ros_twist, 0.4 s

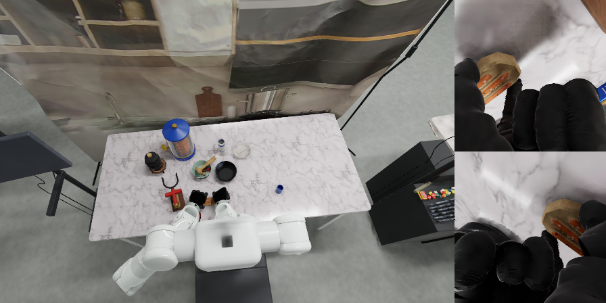R 299 28 20, 0 13 -99, -100 4 1, 39, tips -5 -132 204, -11 -173 192, -12 -132 120, 20 -127 119, 24 -145 107. L 301 133 16, -1 -23 -97, 100 -3 -1, 42, tips -21 129 213, -13 177 198, -15 134 118, 3 130 109, 11 131 104. Camera -125 -11 1367, 48 -2 -88, -9 -100 -3

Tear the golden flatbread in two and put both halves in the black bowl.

right_twist: {linear: {x: 0.045, y: 0.001, z: 0.135}, angular: {x: 0.00, y: -0.01, z: 0.00}}
right_gripper: {position: 0.000}
right_thumb: {thumb_x: 0.000, thumb_y: 0.000, thumb_z: 0.000}
right_index: {index_x: 0.000, index_y: 0.000, index_z: 0.000}
right_middle: {middle_x: 0.000, middle_y: 0.000, middle_z: 0.000}
right_ring: {ring_x: 0.000, ring_y: 0.000, ring_z: 0.000}
right_little: {little_x: 0.000, little_y: 0.000, little_z: 0.000}
left_twist: {linear: {x: 0.045, y: 0.000, z: 0.134}, angular: {x: 0.00, y: 0.00, z: 0.00}}
left_gripper: {position: 0.000}
left_thumb: {thumb_x: 0.000, thumb_y: 0.000, thumb_z: 0.000}
left_index: {index_x: 0.000, index_y: 0.000, index_z: 0.000}
left_middle: {middle_x: 0.000, middle_y: 0.000, middle_z: 0.000}
left_ring: {ring_x: 0.000, ring_y: 0.000, ring_z: 0.000}
left_little: {little_x: 0.000, little_y: 0.000, little_z: 0.000}
